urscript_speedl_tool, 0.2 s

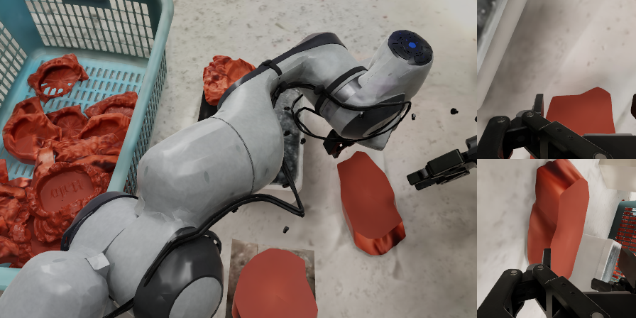R 348 860 396, -82 53 -20, -49 -84 -24, 71. L 240 879 487, -3 100 7, 93 1 37, 88. Camera 954, 0 89 46, 100 0 0

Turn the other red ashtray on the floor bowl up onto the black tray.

speedl(in_tool([0.004, 0.000, -0.001, 0.00, 0.00, 0.00]), a=5) # right
rq_move(53) # right
speedl(in_tool([-0.001, -0.001, 0.077, -0.01, -0.03, 0.13]), a=5) # left
rq_move(0) # left
